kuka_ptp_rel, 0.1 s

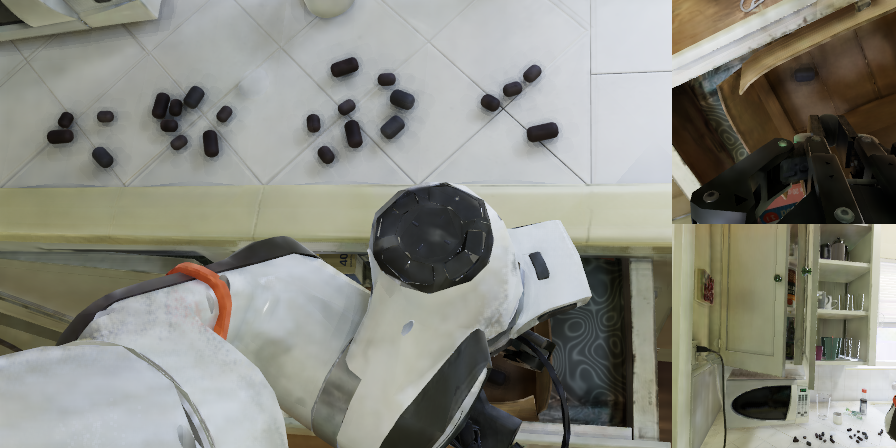R joints -20 16 -20 -147 18 162 -5, 326 -305 -71, 0 0 -100, 78 62 0, 15. Camera 174 -311 711, 38 11 -92, -35 -90 -26

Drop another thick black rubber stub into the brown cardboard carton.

GRIP(33.1)
